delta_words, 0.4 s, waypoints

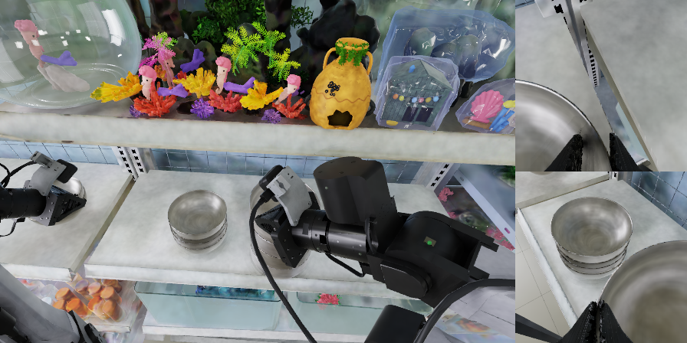R 16 370 269, -68 53 51, 60 0 80, 5. L -414 479 400, 31 70 64, 89 1 -45, 20. Camera 555, 1 68 73, 100 -2 0

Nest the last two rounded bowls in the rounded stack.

R right 4 down 7 near 2 tipnear 2 cw 1 close 5 L right 0 close 20
